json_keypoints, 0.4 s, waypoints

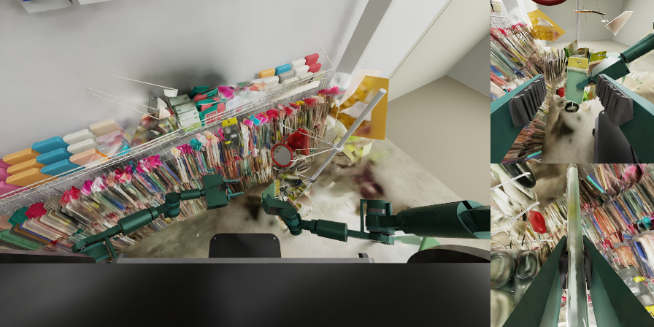R 390 -144 666, 71 22 -67, 2 94 33, 11. L 376 31 834, 27 -91 -32, -96 -29 0, 59. Base. Camera 60 -2 1590, 51 0 -86, 0 -100 0
{"right": {"points": [305.2, -170.2, 746.2, 389.8, -158.5, 660.6, 390.5, -129.1, 671.0]}, "left": {"points": [343.4, 139.7, 872.8, 338.4, 19.5, 834.3, 414.0, 42.1, 834.6]}, "base": [0.0, 0.0, 0.000]}

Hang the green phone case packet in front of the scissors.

{"right": {"points": [308.0, -176.9, 742.9, 393.3, -162.3, 659.1, 394.1, -143.5, 665.7]}, "left": {"points": [343.4, 139.8, 872.7, 338.3, 19.5, 834.3, 414.6, 42.5, 834.7]}}
